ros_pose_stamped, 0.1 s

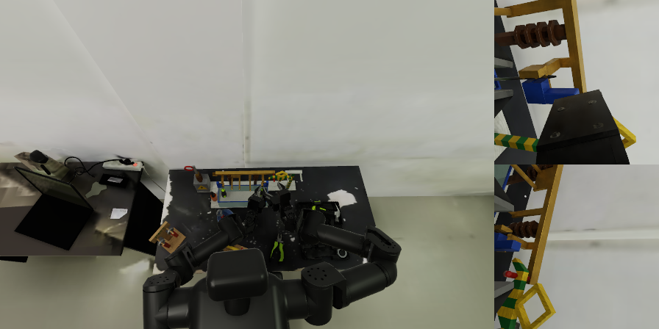R 456 -171 261, 90 27 -35, 28 -96 0, 70. L 482 -134 164, 88 -41 -25, -42 -91 0, 23. Camera 44 -28 1300, 46 -3 -89, -6 -100 0
right_pose: {position: {x: 0.4564, y: -0.1707, z: 0.2610}, orientation: {x: -0.812, y: -0.117, z: -0.566, w: 0.082}}
right_gripper: {position: 0.0698}
left_pose: {position: {x: 0.4818, y: -0.1336, z: 0.1635}, orientation: {x: 0.772, y: -0.172, z: 0.597, w: 0.132}}
left_gripper: {position: 0.0233}

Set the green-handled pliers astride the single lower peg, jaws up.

right_pose: {position: {x: 0.4565, y: -0.1704, z: 0.2610}, orientation: {x: -0.812, y: -0.117, z: -0.566, w: 0.082}}
right_gripper: {position: 0.0697}
left_pose: {position: {x: 0.4391, y: -0.1083, z: 0.1815}, orientation: {x: 0.778, y: -0.175, z: 0.589, w: 0.130}}
left_gripper: {position: 0.0242}
